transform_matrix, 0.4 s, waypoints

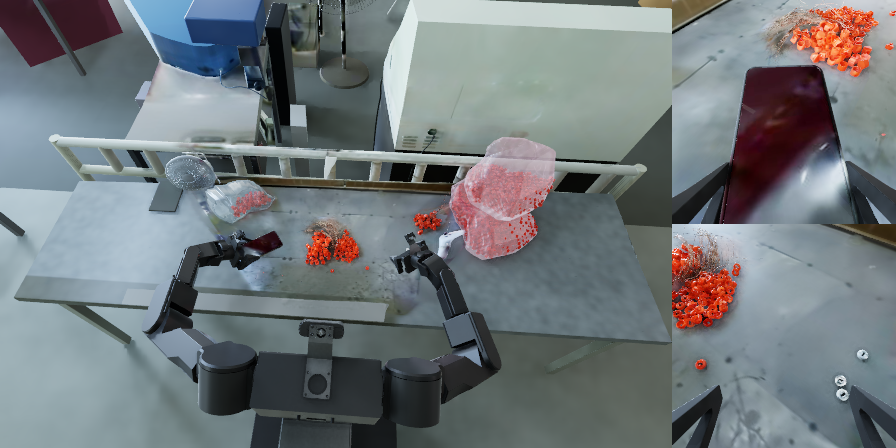R 540 -248 90, 62 47 -63, 60 -80 -1, 92. L 524 308 70, 46 -70 -55, -84 -54 0, 79. Camera -156 -38 1316, 55 3 -84, 7 -100 1
right matrix: 0.510 0.601 0.616 0.540 0.377 -0.799 0.468 -0.248 0.774 -0.007 -0.634 0.090; gripper: 0.092
left matrix: 0.298 -0.839 0.456 0.524 -0.457 -0.545 -0.703 0.308 0.838 0.001 -0.546 0.070; gripper: 0.079

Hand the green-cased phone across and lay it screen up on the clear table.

right matrix: 0.551 0.501 0.667 0.558 0.313 -0.865 0.392 -0.268 0.773 -0.008 -0.634 0.092; gripper: 0.093
left matrix: 0.380 -0.730 0.569 0.528 -0.399 -0.684 -0.611 0.374 0.834 0.005 -0.551 0.063; gripper: 0.068
